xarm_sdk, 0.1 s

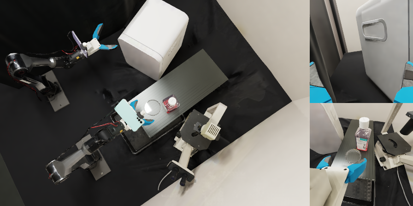R 432 -237 245, 74 4 -67, 5 -100 0, 131. L 516 264 240, 100 0 2, 0 -98 -17, 141. Camera 399 -381 1291, 9 14 -99, 83 -56 0
right.set_servo_cartesian([432.4, -236.6, 245.0, 180.0, -48.0, 3.0])
right.set_gripper_position(790)
left.set_servo_cartesian([516.1, 264.4, 239.8, -85.0, -79.9, -95.0])
left.set_gripper_position(850)

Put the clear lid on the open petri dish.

right.set_servo_cartesian([431.4, -237.3, 247.8, 180.6, -47.9, 2.4])
right.set_gripper_position(795)
left.set_servo_cartesian([516.1, 264.4, 240.0, -84.9, -79.9, -95.1])
